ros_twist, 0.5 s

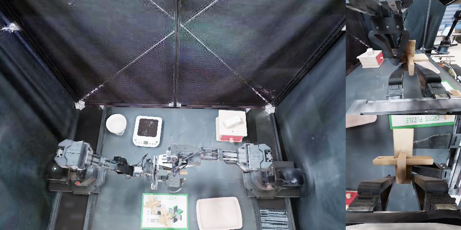R 19 -15 214, -3 -8 -100, 5 100 -8, 28. L -15 -10 183, -4 -100 3, -100 5 2, 28. Camera -222 7 1257, 43 0 -90, 2 -100 1

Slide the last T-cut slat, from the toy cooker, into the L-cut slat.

right_twist: {linear: {x: 0.009, y: -0.001, z: 0.002}, angular: {x: 0.00, y: 0.00, z: 0.00}}
right_gripper: {position: 0.000}
left_twist: {linear: {x: -0.014, y: 0.003, z: -0.005}, angular: {x: 0.00, y: 0.01, z: -0.02}}
left_gripper: {position: 0.041}
